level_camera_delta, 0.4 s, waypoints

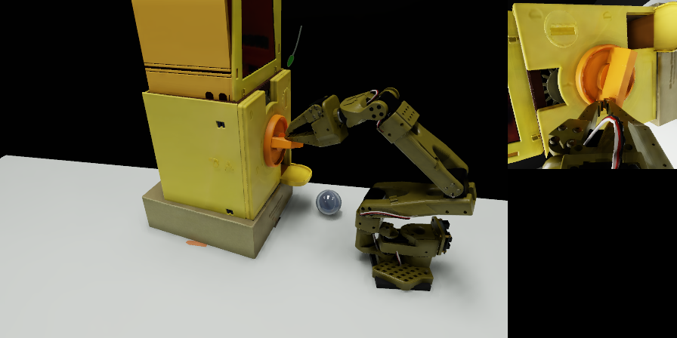R 43 231 528, -75 43 50, 34 90 -26, 0. Camera 446, -3 50 86, 100 5 0

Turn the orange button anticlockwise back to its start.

R495530490499492499500
